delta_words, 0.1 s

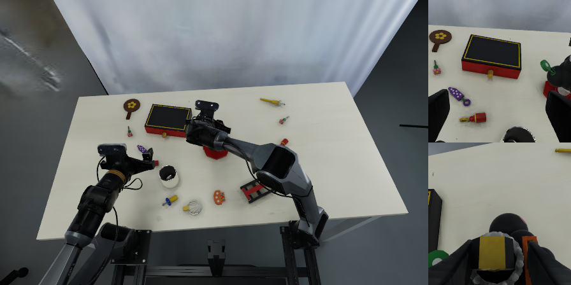R -17 753 550, 18 72 67, 97 0 -25, 45. L -256 677 384, 12 47 87, 99 -12 -7, 85. Camera 934, -1 85 53, 100 1 0

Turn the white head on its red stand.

R left 3 up 29 near 13 tipaway 1 ccw 1 tipleft 2 close 1 L right 28 up 12 away 30 tipnear 4 cw 2 tipleft 1 close 4
